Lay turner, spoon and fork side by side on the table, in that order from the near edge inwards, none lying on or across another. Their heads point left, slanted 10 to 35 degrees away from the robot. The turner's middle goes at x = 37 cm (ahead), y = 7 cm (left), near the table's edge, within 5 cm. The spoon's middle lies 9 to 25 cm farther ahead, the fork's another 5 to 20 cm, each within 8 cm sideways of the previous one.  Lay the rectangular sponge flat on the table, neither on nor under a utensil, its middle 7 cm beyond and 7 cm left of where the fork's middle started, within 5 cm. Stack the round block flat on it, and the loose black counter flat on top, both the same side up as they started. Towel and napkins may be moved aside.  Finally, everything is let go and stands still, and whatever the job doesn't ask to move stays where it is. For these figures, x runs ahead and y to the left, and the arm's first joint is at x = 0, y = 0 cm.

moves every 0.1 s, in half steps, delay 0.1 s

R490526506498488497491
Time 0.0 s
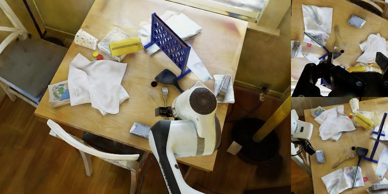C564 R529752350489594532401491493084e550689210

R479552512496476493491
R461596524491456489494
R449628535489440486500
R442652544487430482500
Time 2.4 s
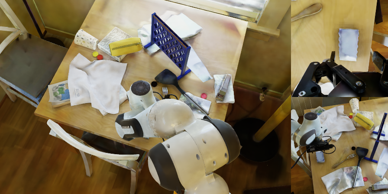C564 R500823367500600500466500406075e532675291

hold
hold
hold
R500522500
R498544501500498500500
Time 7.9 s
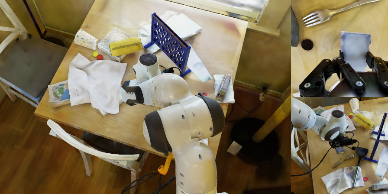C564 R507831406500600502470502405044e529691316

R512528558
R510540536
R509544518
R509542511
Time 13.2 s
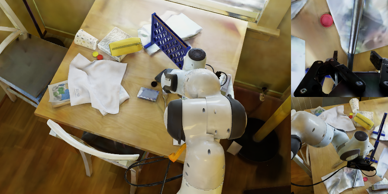C564 R557832414503600506431506428066e544693320

R494484490502512503500
R492484491502510503500
R492484491502510503500
R492484491502508503500
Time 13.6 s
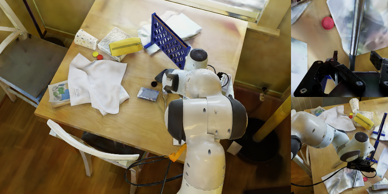C564 R557832414502600507430506429066e544692319

R493486492501506502500
R496490493
R497494495
hold
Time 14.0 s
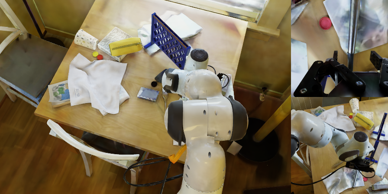C564 R556830413501600507428506431066e544691318

hold
R503504501
R504504502
R502504503
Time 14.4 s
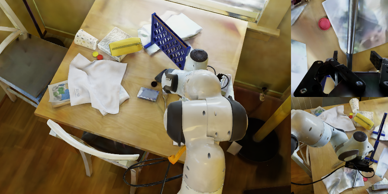C564 R556829412502600507427506431066e544691317

R502502503
R500502504
R500502504
R500502504
R500502504
R500524504500502500474
R499546505500504500474
R499562505500504500477
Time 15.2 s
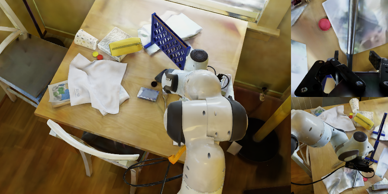C564 R556830412502600507427506431058e544691318

R498570508500502500486
R496564512500502500495
R495552515
R494538517
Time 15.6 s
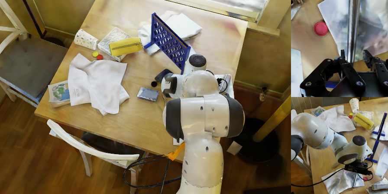C564 R557840411503600506427506432040e543695322

R494528517
R495518515
R494510513
R495506510
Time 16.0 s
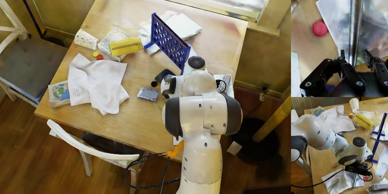C564 R557842412503600506427506432040e543697324

R495506510
R495506510
R493506509
R495506508
R499504505
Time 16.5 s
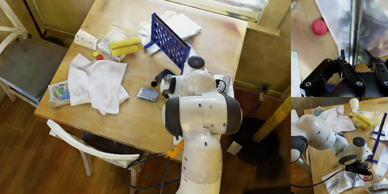C564 R556843412502600507427506432040e543698325

R500504504
hold
hold
hold
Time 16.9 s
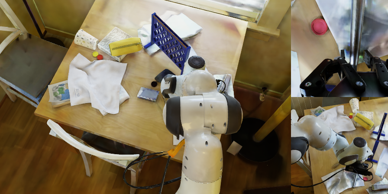C564 R556843413502600507426506433040e544699325

R499498498500500500460
R499498498500500500460
R499498498500500500463
R501498497500500500472
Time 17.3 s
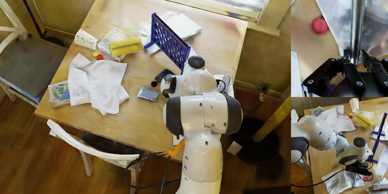C564 R556843413502600507426506433024e544699325

R501498497500500500480
R501498497500500500481
R501498497500500500481
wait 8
R501466497
R501436497
R497410488500494500490
R493392474498490501490
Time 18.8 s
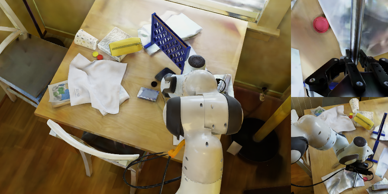C564 R556840414502600508426507433019e544697324

R484404442496486500490
R478422417495482499490
R463452375493476497490
R448472343493474497490
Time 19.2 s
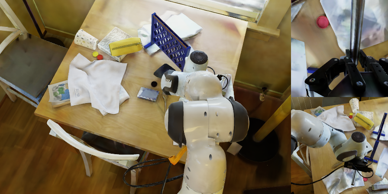C564 R554829410500600509428506431019e544689315

R437484321496470498490
R432484310499470498490
R433482307501468497490
R436478308503470498490
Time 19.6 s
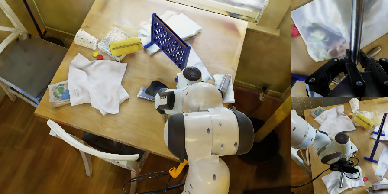C564 R545829387499600506436504423019e543680303

R442476322503472498490
R446476336503474498490
R456482368503478498490
R462488394504480500490
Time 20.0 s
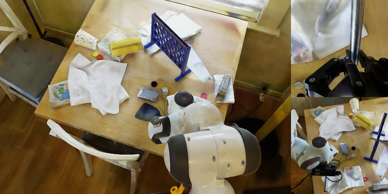C564 R536828361499600505446504416019e542674289

R473510432504484500490
R481530457504484500490
R490546483504486500490
R495556499502488499490
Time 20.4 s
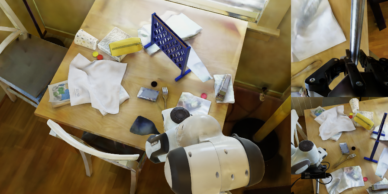C564 R532831348499600507452505412019e541672284

R497558507502490499490
R497556511499492498490
R498548515499494498490
R497540518
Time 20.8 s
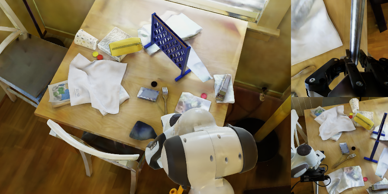C564 R532838346499600507454506412019e540675291

R495532522
R495526522
R495522522
R495518519
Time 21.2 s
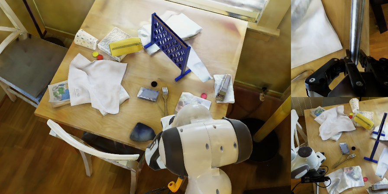C564 R532841346499600507454506412019e539677296

R495514519
R495510519
R495508519
R495506519
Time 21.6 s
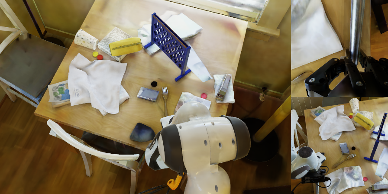C564 R532842346499600507454505412019e539678298

R494506517
R495506515
R496506509
R498504504
